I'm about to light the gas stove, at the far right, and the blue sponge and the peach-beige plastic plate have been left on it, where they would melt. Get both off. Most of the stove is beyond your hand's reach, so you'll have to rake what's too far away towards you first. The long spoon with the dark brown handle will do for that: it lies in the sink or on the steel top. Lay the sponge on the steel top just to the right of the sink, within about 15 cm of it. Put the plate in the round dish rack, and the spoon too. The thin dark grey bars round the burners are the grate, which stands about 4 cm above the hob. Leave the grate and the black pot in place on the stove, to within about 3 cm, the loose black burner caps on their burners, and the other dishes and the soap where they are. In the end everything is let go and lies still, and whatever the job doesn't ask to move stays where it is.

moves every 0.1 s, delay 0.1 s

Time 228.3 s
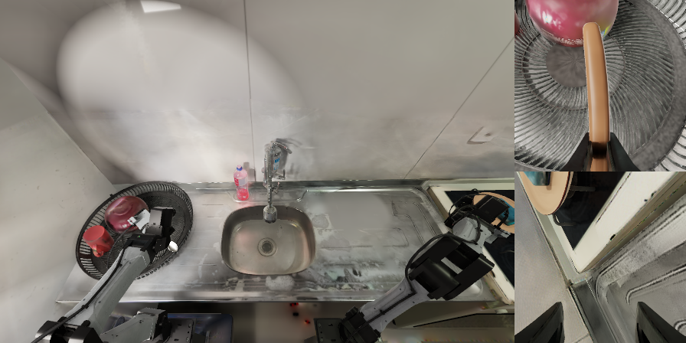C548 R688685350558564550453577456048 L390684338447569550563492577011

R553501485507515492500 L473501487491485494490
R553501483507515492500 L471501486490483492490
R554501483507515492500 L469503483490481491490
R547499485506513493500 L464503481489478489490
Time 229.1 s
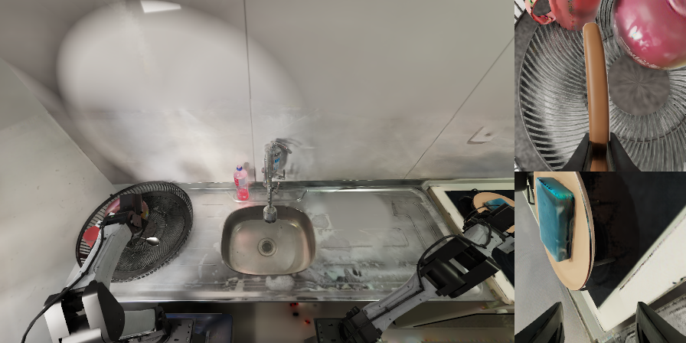C548 R707689344571557542451582471048 L369686333447582519526494596011

R515498495502504496500 L478521478491483488490
R514498495502504496500 L488532481492488490490
R514499495502504497500 L493538485494492493490
R512500495501503497500 L498537489495495495490
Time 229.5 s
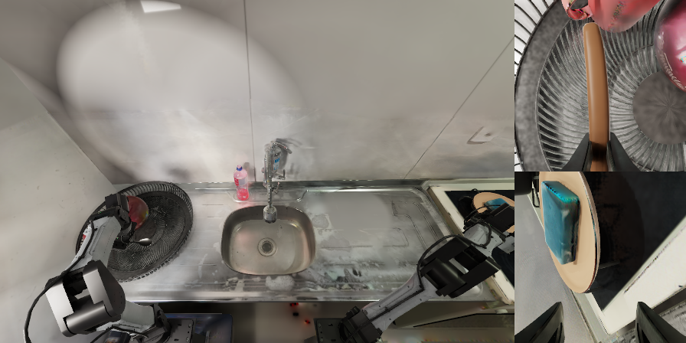C548 R709688344573555541452583473048 L360693329455589504505498600011

R509500496501502498500 L500538491496497497490
R505499497 L499534494497498498490
R502497500 L500531495
R500497502 L499526495
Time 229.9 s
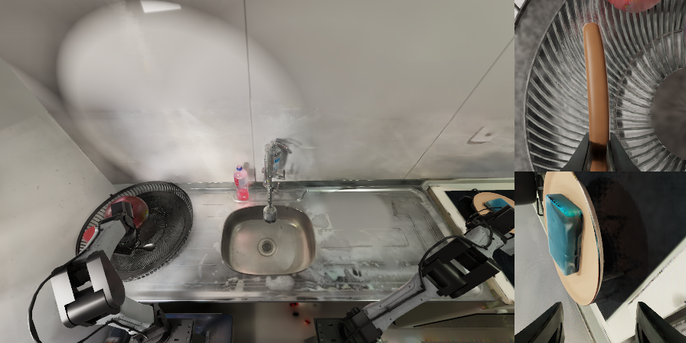C548 R711689342574554540453584475048 L360704328457590501502500600011

R499499502 L499517495
R498501501 L499514494
R498502501 L499512493497500499490
R498502501 L500514491496500499490
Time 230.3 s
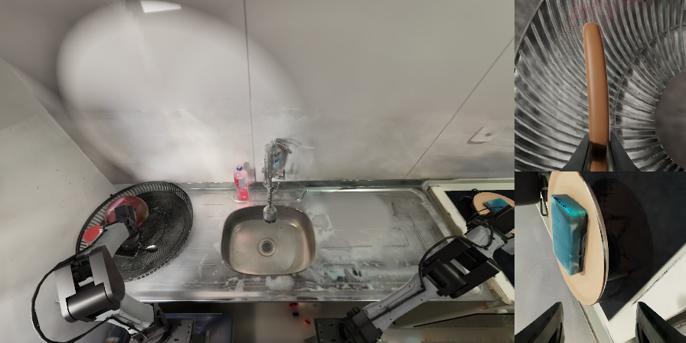C548 R712688342575553540453585475048 L359710329457590503502498600011

R498502501 L501514490495500499490
R498502501 L501514491495500499490
R498502501 L501511491495500499490
R498502501 L501511490495500499490
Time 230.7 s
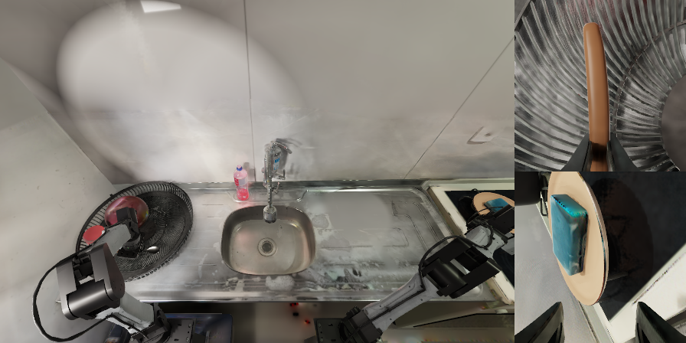C548 R712688342575553540453585475048 L359714329457590503502497600011

R498502501 L502511490495500499490
R499502500 L502509489494500498490
L502507489494500498490
R499502500 L502505490494500498490
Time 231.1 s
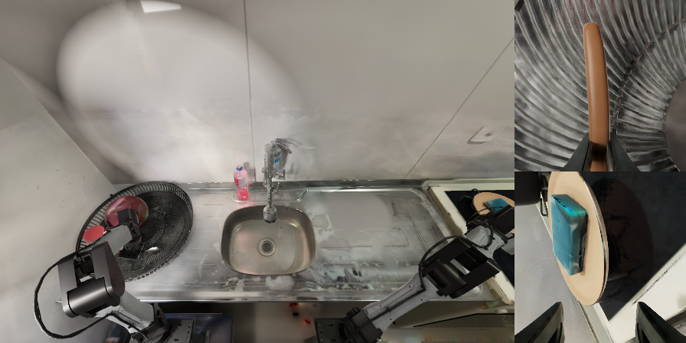C548 R712688342575553540453585475048 L359716329457590503502497600011

R499502500 L502504490494500499490
L502504489494500499490
L502503489494500499490
L502503490495500499490
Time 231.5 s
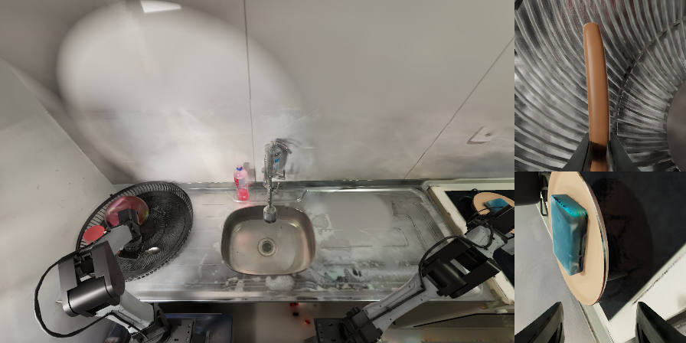C548 R712688342575553540453585475048 L359716329457590503502497600011

L501502491495500499490
L500501493496500500490
L499500495
L498499498
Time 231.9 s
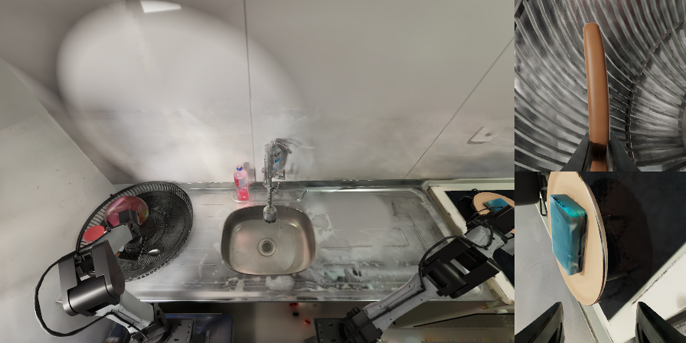C548 R712688342575553540453585475048 L360717327459591500502501600011

L498498500
L498498501
L498499501
L499499501
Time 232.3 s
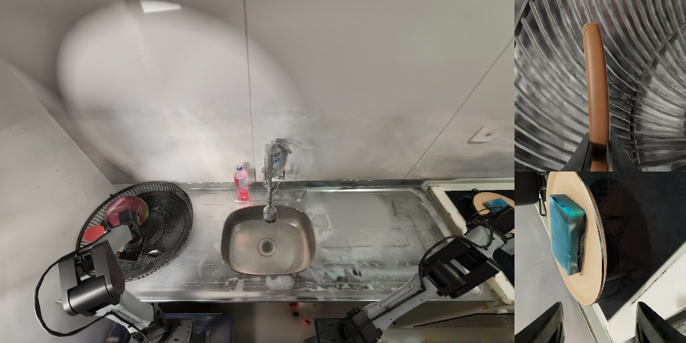C548 R712688342575553540453585475048 L360717326458591498501502600011

L499499502
L499499502
L499499502
L499499502
L500499502
R502501502 L500499502501500500520
R505503503 L499499502501500500520
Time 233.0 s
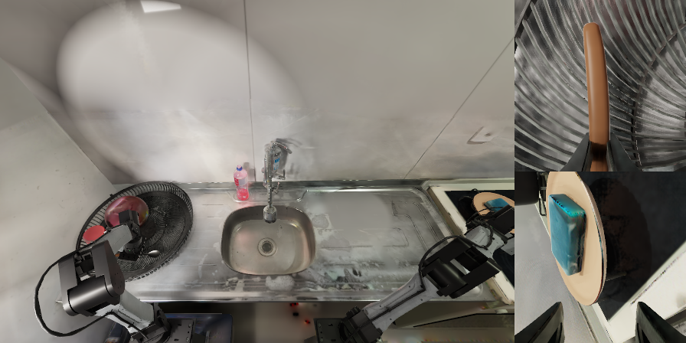C548 R712688342575553540453585475048 L360717326458591498502503600012

R511507506 L500499502501500500516
R517510509 L500499502
R522511512 L500496501
R524511513 L500492501
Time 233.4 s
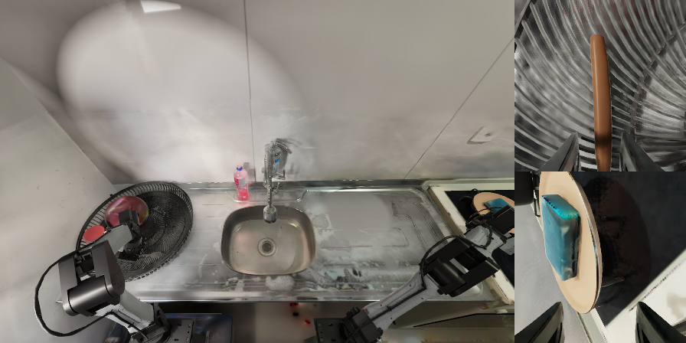C548 R715692344574554540452584475048 L360717326458591498502503600029

R523510513 L500480501
R521509511 L500470500
R515507508 L501458498
R511505506 L502452496
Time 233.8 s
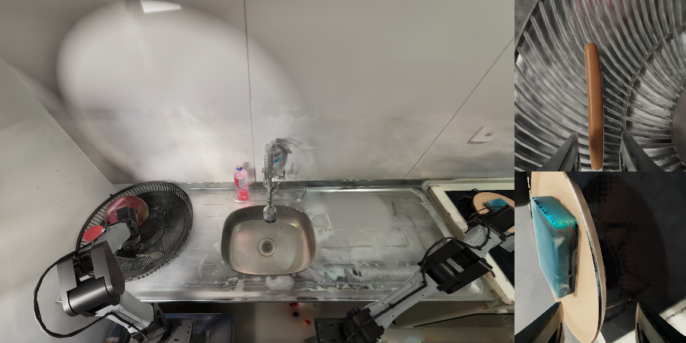C548 R722696348575553540453585475048 L359712328458591499502502600029

R507503504 L504456493
R505500503 L505463490
R503499501 L506471489497500498500
R503498501 L506475489497500498500
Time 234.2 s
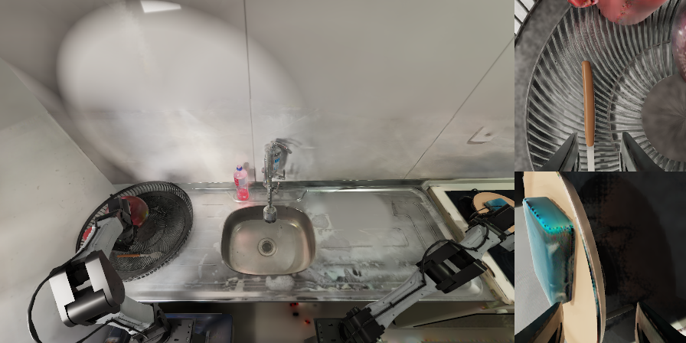C548 R724698349574554540453584475048 L358699329457590501502500600029

R503498501 L505477491
R504497502 L504479492
R503498502 L504482493
R503498502 L504484493
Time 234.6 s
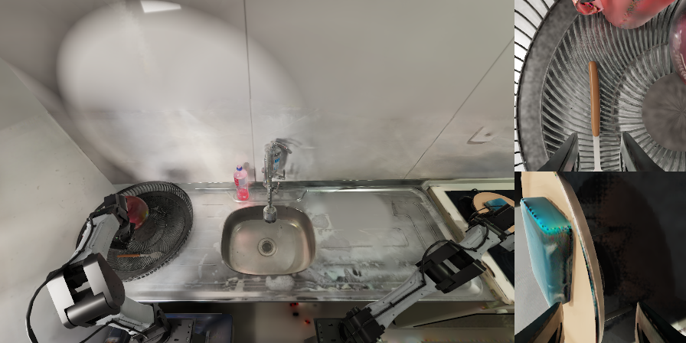C548 R725698349574554540452584475048 L359694328458591499502502600029

R502498501 L503484494
R502497501 L503484495
R502496501 L503483496
R502497501 L503486495
